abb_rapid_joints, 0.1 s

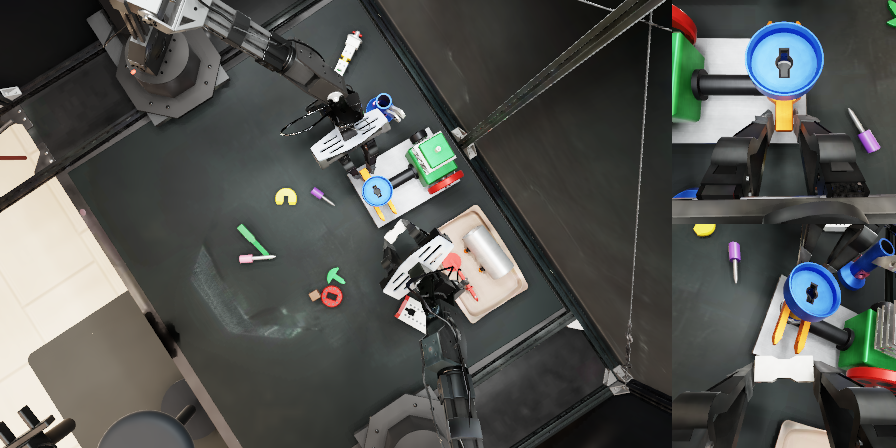R joints -33 1 38 40 17 91, 199 -80 88, 16 61 -78, 90 23 36, 45. L joints 37 13 26 -40 34 -107, 214 55 63, -4 -55 -83, -100 5 1, 16. Camera 92 -31 1059, 2 3 -100, 84 -55 0
T_ROB_R: MoveAbsJ [-33.1,0.7,37.8,39.6,16.6,91.3], vmax, fine, tool0;
T_ROB_R: g_MoveTo 45.2;
T_ROB_L: MoveAbsJ [37.3,12.6,25.7,-40.4,33.7,-106.8], vmax, fine, tool0;
T_ROB_L: g_MoveTo 15.8;

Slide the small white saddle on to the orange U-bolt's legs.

T_ROB_R: MoveAbsJ [-37.3,6.0,35.4,47.1,23.1,100.7], vmax, fine, tool0;
T_ROB_R: g_MoveTo 0.0;
T_ROB_L: MoveAbsJ [36.9,12.8,25.5,-40.7,33.2,-106.9], vmax, fine, tool0;
T_ROB_L: g_MoveTo 0.0;
